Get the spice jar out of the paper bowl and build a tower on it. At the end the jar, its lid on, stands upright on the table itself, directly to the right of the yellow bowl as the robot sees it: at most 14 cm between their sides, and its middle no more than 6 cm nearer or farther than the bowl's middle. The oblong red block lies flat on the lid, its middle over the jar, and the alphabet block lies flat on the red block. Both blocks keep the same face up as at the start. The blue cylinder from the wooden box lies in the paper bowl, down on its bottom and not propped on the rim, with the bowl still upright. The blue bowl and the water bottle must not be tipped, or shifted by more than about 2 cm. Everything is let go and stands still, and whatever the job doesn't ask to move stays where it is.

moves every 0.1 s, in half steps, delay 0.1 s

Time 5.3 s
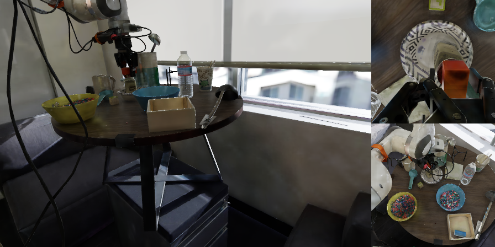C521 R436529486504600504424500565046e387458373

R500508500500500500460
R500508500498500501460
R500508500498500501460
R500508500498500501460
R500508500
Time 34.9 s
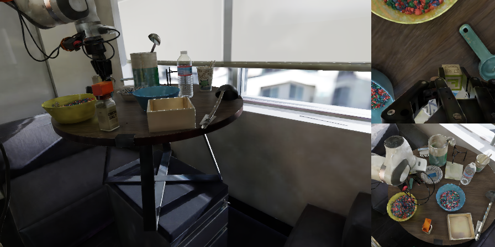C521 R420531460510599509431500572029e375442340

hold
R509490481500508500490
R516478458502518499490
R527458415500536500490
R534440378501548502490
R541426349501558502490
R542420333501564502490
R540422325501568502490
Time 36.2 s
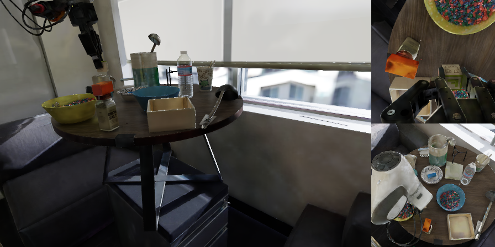C521 R436508410514599501491500600029e365443307

R527498382501550502490
R519522416500538500490
R508526455500524500490
R504520480498516501490
R505510496500510500490
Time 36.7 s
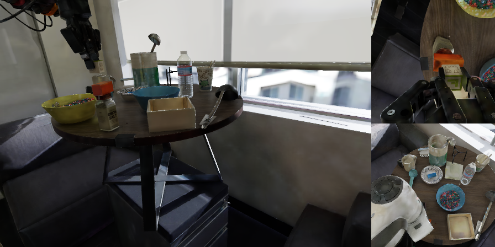C521 R438509394513599498512500599029e359445298

R509502500502506499490
R510498502
R510498502
R511498504
R509498505
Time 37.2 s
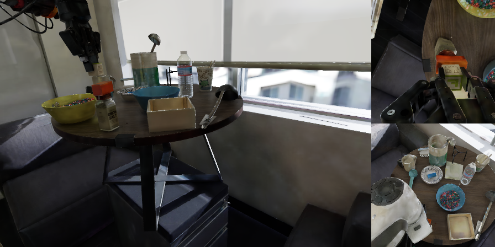C521 R439510394513599498514500599029e359445298

R505498506
R503498505
R500500504
R500500504
hold
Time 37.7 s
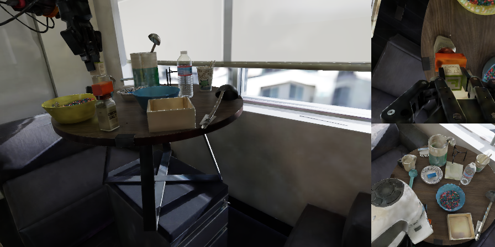C521 R439509394514599499515499599029e359445298

hold
hold
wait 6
R502508504
R503520505
R503532505
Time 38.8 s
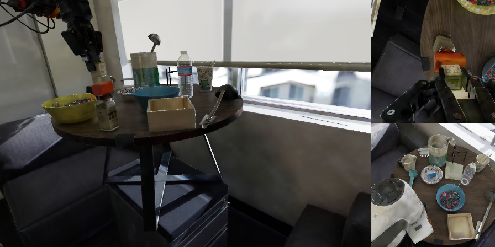C521 R440510394514599498515499599029e359445299

R501540502
R497536499
R496526495
R494516496
R494510496
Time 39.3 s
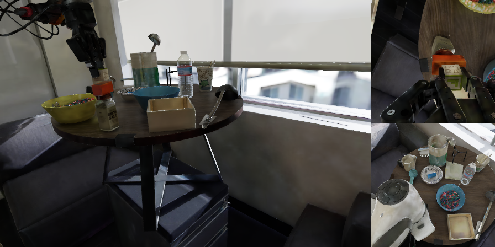C521 R441514395514599498515500599029e360445300

R494508496
R493508494
R495506494
R496502495
R496498495
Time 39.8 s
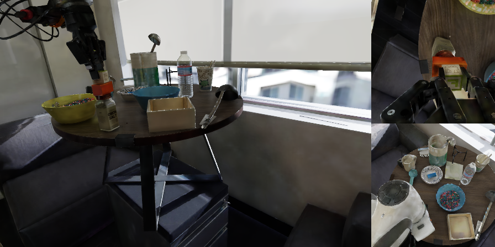C521 R440515395514599498515500599029e359445300

R498496496
hold
hold
hold
hold
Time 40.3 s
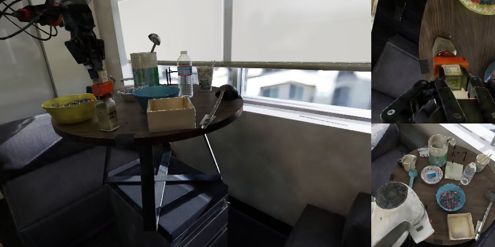C521 R440515394514599499515499599029e359445299

hold
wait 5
R499502503498500501527
R499502503498500501527
R499500503498500501527
R499500503498500501519
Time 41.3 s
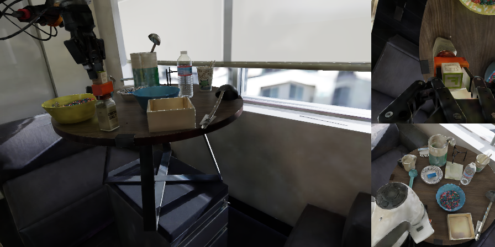C521 R440515394514599499515499599047e359445299

R499500503498500501509
hold
R501476502500500500512
R501452502500500500512
R497414495500500500531
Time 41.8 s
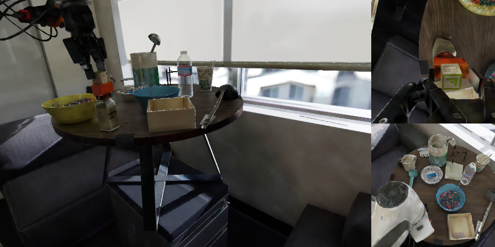C521 R440514395514599499515499599067e359445299

R490386487498500501521
R471380470496500502520
R453386456496498502511
R458422458
R469454466
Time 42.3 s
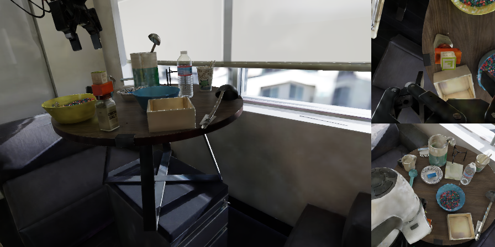C521 R437496393514599499516499599088e358446298

R482478475
R489492481
R491496486
R492496488
R496494491
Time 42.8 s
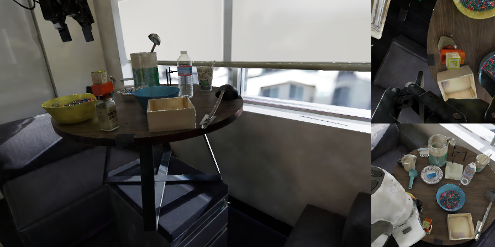C521 R435494390513599498515500599088e357447296

R497494495
R500494496
R501496497
hold
hold
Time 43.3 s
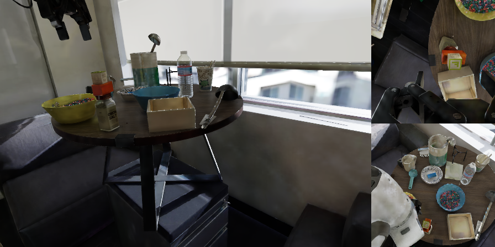C521 R434493390513599498515500599088e356447295

hold
hold
hold
hold
hold
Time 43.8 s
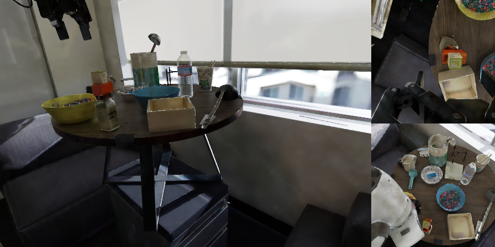C521 R434493389513599498515500599088e356447295

hold
hold
hold
hold
hold
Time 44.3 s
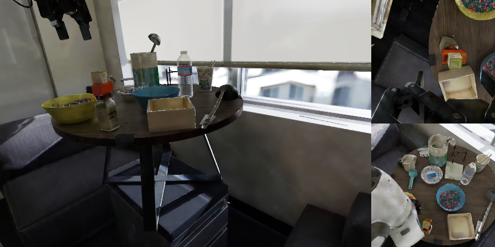C521 R434493390513599498515500599088e356447295

hold
hold
hold
hold
hold
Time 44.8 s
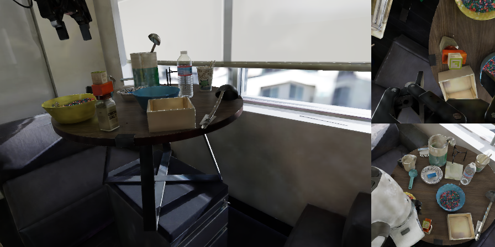C521 R434493390513599498515500599088e356447295

done
